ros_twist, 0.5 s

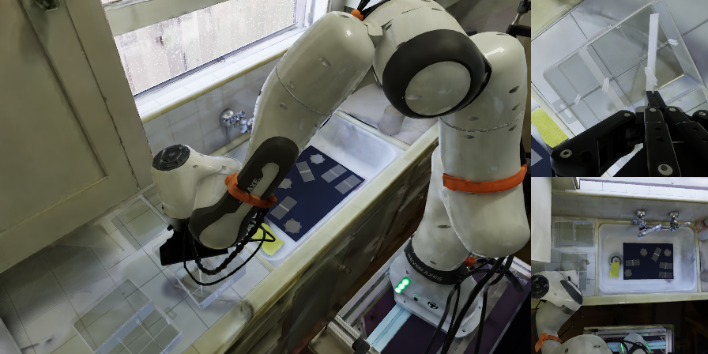R 393 397 112, 1 0 -100, 50 86 0, 1. Camera -49 565 868, 51 -46 -73, -67 -74 0

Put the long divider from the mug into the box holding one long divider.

twist: {linear: {x: 0.003, y: -0.003, z: -0.021}, angular: {x: -0.04, y: 0.06, z: 0.00}}
gripper: {position: 0.000}
